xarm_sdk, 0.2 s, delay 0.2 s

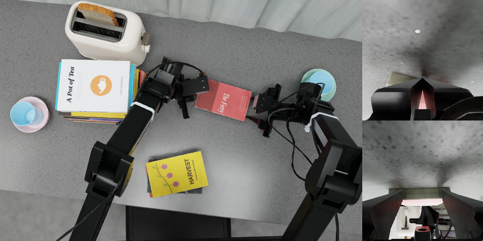R 444 -262 15, 19 69 -70, -96 29 3, 61. L 496 -72 12, 8 -59 -81, 99 15 -1, 0. Camera 310 -9 961, 10 -2 -99, -1 -100 2
right.set_servo_cartesian([443.6, -262.0, 15.4, 177.9, 45.8, -108.6])
right.set_gripper_position(614)
left.set_servo_cartesian([496.3, -72.3, 12.4, -179.1, 36.3, 99.1])
left.set_gripper_position(0)

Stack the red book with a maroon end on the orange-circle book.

right.set_servo_cartesian([440.2, -232.9, 65.7, 177.6, 52.1, -106.4])
right.set_gripper_position(604)
left.set_servo_cartesian([471.7, -105.3, 60.1, -176.3, 41.8, 96.6])
